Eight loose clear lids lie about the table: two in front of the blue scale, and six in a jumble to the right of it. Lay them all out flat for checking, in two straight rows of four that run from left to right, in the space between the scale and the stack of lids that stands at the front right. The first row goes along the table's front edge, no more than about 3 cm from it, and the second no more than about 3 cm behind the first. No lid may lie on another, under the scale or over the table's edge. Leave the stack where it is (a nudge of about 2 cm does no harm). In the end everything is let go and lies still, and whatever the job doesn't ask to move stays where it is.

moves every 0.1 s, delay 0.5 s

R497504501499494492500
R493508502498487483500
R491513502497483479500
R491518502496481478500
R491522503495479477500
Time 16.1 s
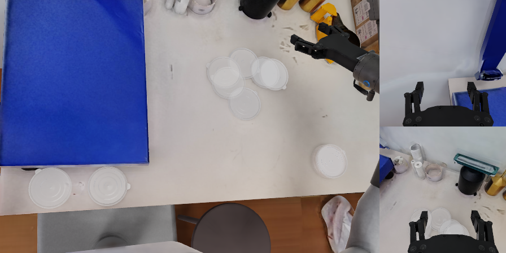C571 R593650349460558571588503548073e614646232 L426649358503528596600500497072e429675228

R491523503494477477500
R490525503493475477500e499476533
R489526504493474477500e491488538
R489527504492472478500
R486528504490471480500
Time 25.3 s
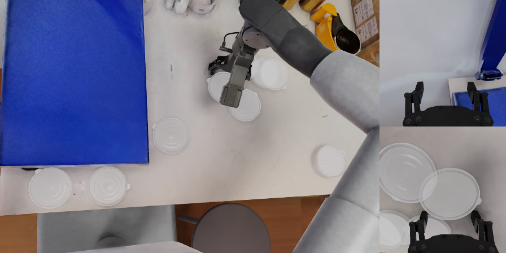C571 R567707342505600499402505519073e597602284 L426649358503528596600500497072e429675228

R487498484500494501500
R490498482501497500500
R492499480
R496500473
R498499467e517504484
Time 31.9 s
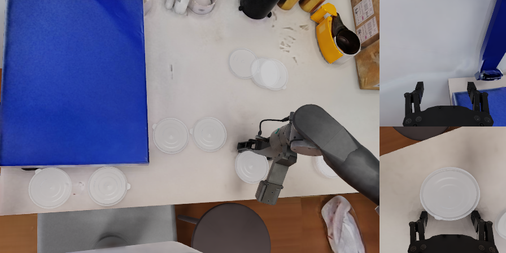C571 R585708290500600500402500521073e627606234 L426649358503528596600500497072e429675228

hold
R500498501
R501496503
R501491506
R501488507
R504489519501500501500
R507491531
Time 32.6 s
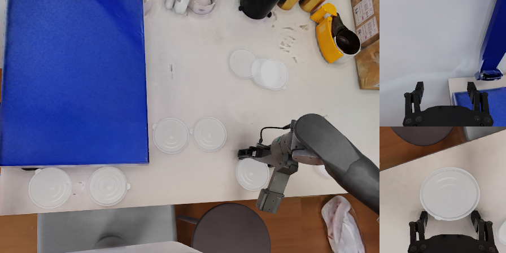C571 R585708287500600500402500521073e627606230 L426649358503528596600500497072e429675228

R511491547502500502500
R513491554502500503500
R516491560502501503500
R516492563501501503500
R517493565501501503500
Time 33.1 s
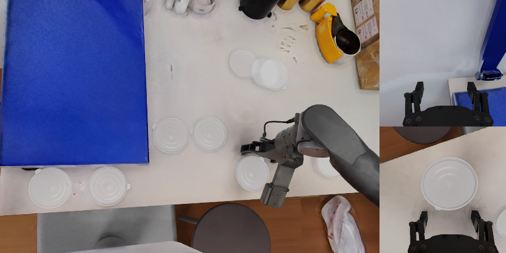C571 R586704291499600499402500521073e627606232 L426649358503528596600500497072e429675228

R517494565502501502500e482506542
R518496562502502502500e478510542
R515498560501502504500
R515499554
R514500548501501502500
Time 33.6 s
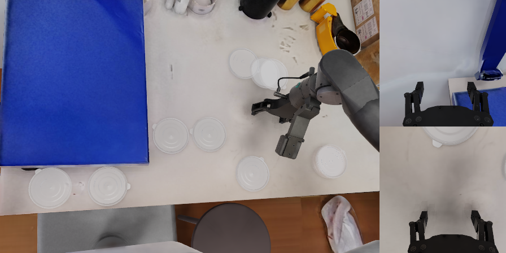C571 R592701318493600500402493520073e622605250 L426649358503528596600500497072e429675228

R510500537
R517496532e451480542
R517494519501501497500
R515496506500501496500
R506499501
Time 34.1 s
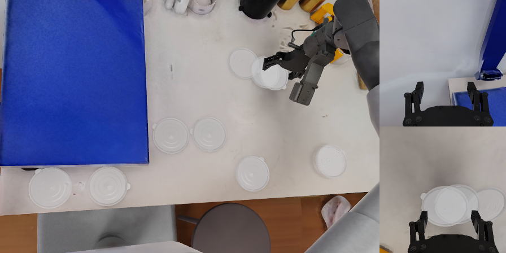C571 R599699347487599502403487520073e610608272 L426649358503528596600500497072e429675228

R501499502
R501498501
R500498501
hold
hold
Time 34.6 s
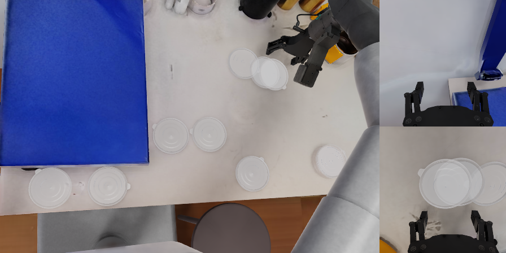C571 R602699356486599502403486521073e595603285 L426649358503528596600500497072e429675228

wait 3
R500505501501500501500
R500509501501500503500
R501515499
R501518499500500500500
R500515499e505513496
R499512498501500500500e507511495
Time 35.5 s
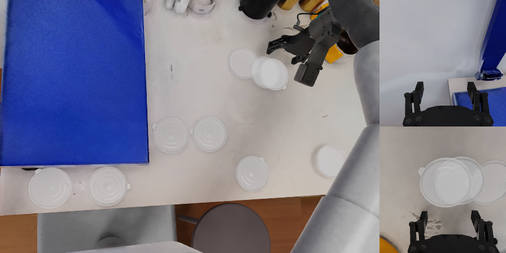C571 R603699357486599503403486521073e595603285 L426649358503528596600500497072e429675228

R495506493501501502500
R495503484498500501500
R494500482
R493500482
R493500480
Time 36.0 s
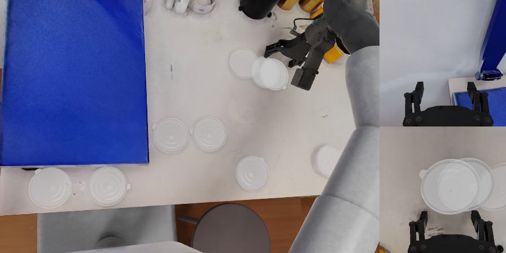C571 R603705357486599504403485521073e595608285 L426649358503528596600500497072e429675228

R493500480e521495480
R493500479e520498480
R490499481
R490499482500494499500
R490499482500489498500
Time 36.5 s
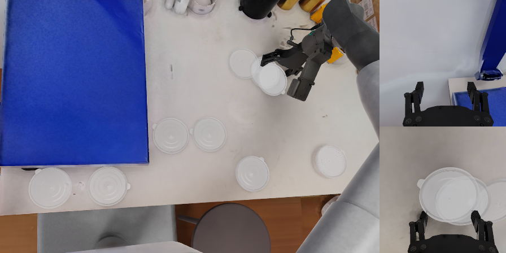C571 R601706350484599503404484522073e603604279 L426649358503528596600500497072e429675228

R490502485499487496500
R491503489499486494500
R492504491500488492500
R493505491500491491500
R495504485500495494500
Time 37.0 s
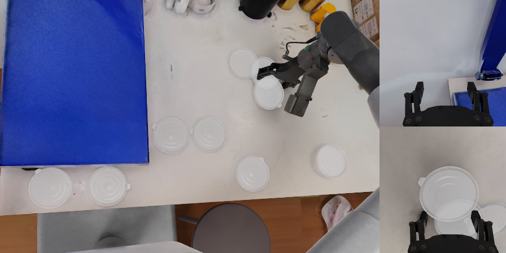C571 R598706340486599502402486516073e610602271 L426649358503528596600500497072e429675228

R495502480500497497500
R503501472
R506500468e521507469
R512500460e524510459
R513500456
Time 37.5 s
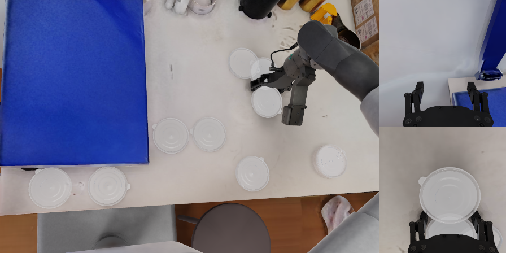C571 R595708335498600500400498497073e612600269 L426649358503528596600500497072e429675228

R516500452
R517500451
R516500454
R514500458
R510500466
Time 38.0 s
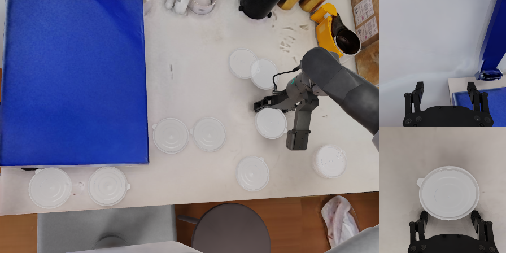C571 R598708319501600500400501496073e620602255 L426649358503528596600500497072e429675228

R507499472
R504498481
R503499486e500497484
R501499493e500495494
R501500496
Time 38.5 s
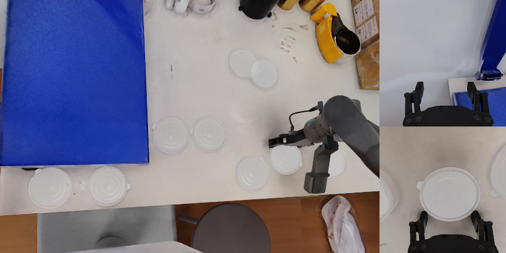C571 R607708296501600500400501495073e627607230 L426649358503528596600500497072e429675228

hold
hold
hold
R500498501
R500496503
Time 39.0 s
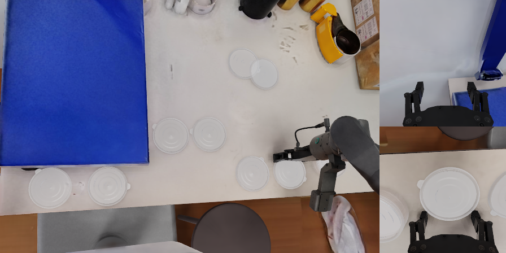C571 R609708288500600500400500495073e627608220 L426649358503528596600500497072e429675228

R500492504
R500488506
R498489519500500501500
R494492532
R493493546501501501500
R492493552501502501500
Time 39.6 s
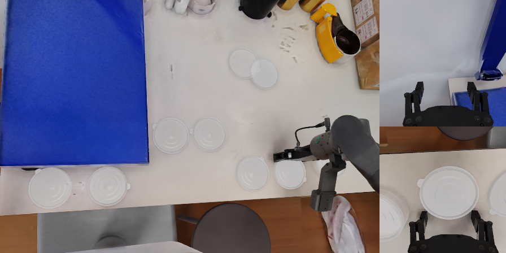C571 R609707289500600500400500496073e627607221 L426649358503528596600500497072e429675228

R491493558501502501500
R490493562501502501500
R489495562500503502500e480503555
R490497561500503501500e475507553
R489499560500503502500
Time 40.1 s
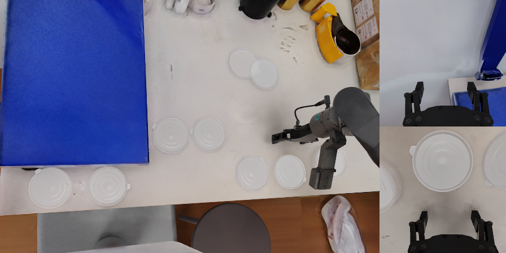C571 R606703302498600499400498497073e626606234 L426649358503528596600500497072e429675228

R489498559
R492499552500502501500
R496498546500502500500
R501499536
R503499529501502498500
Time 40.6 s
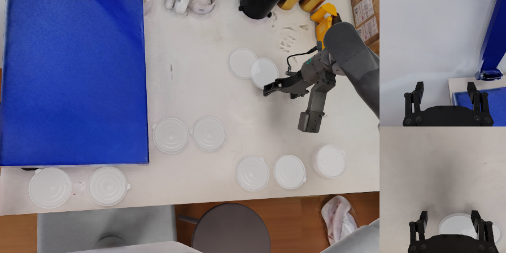C571 R600700333494600500400494500073e616605262 L426649358503528596600500497072e429675228

R504499515
R505501504
R503501499
hold
hold
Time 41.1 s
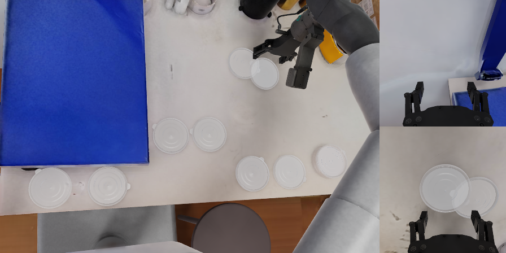C571 R594700356490600500401490503073e597603284 L426649358503528596600500497072e429675228

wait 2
R498505498499495500500
R495509496499491500500
R496514497500494500500
R498515498
R499513498
R500510500
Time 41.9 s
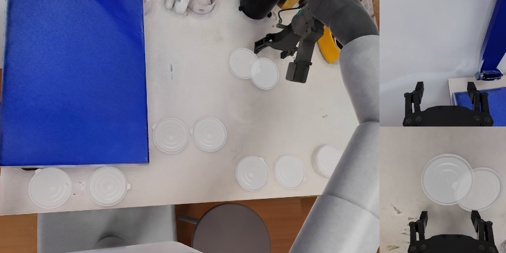C571 R595700359491600500400491503073e593604287 L426649358503528596600500497072e429675228

R500505493
R500502485
R497499482500497501500
R493498482500495501500
R491498482500487500500
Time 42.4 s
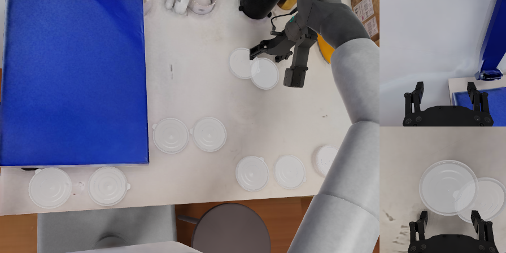C571 R594706357491600499400491496073e592606287 L426649358503528596600500497072e429675228

R490498482501479500500e515493488
R490500483502481497500e514494488
R491502484502485494500
R497502481501498495500
R506503475500511498500
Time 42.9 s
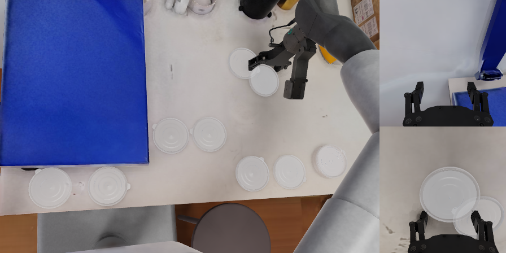C571 R593707350492600498401492489073e599603282 L426649358503528596600500497072e429675228

R515503466499510500500
R519503460499504500500
R522503457
R522502458
R517499467
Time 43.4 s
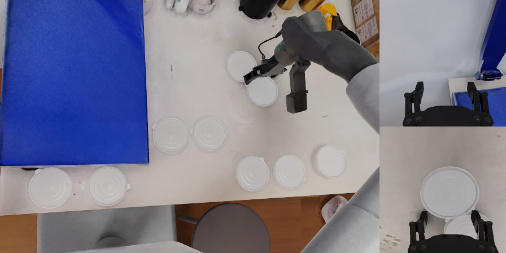C571 R591707342499600501404500472073e606600275 L426649358503528596600500497072e429675228

R514499472e516509467
R510499480e511509475
R507500486
R502499493
hold
